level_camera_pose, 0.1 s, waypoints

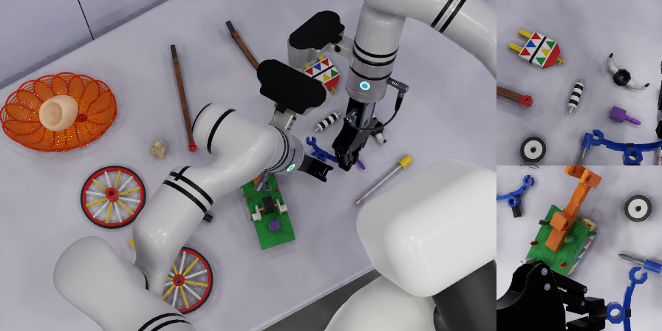R 150 1109 396, -7 91 -42, 59 38 71, 13. L 98 1108 389, 36 91 21, 81 -19 -56, 10. Camera 1205, 0 94 33, 100 0 0
R538777349493591458559538571013 L525777347536591521581481444010

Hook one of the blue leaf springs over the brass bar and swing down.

R538777349493591458560538571025 L525777347537590521580481443000
